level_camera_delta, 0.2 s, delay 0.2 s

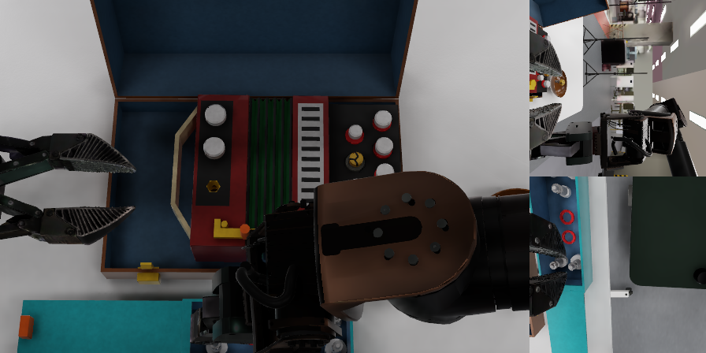R -49 790 134, -28 96 -1, -96 -28 -3, 18. L -130 648 236, 100 1 -2, -2 -1 -100, 33. Camera 861, -1 93 36, 100 1 0

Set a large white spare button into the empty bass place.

R491503497500499501501 L501499501500500499499
